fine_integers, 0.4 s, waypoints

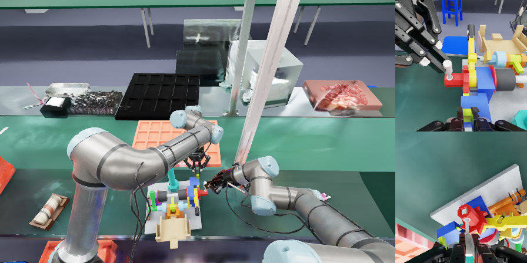R 404 -11 128, 12 69 -72, -91 37 21, 12. L 474 40 99, -67 -9 -73, -14 99 0, 14. Camera -59 10 974, 68 4 -73, 5 -100 0
40422,-1140,12758,-13211,21553,7690,1209,47403,4018,9897,1679,-23885,599,1407

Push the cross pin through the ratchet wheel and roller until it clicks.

40356,-1148,12351,-13195,21561,7693,0,47401,4018,9893,1681,-23890,604,3
